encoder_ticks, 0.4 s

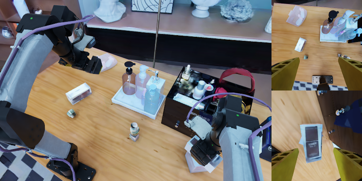R joints 1 67 58 -67 0 -61, 227 -229 146, 25 0 -97, 85 -48 21, 83. L joints 13 77 99 -83 7 10, 277 275 307, 49 -1 -87, 1 -100 2, 93. Camera -110 -101 705, 63 27 -72, 40 -92 0
2056,2814,2713,1284,2049,1354,83,2194,2929,3172,1103,2126,2167,93

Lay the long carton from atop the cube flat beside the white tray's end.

2058,2823,2704,1285,2047,1354,83,2194,2929,3172,1103,2126,2167,93
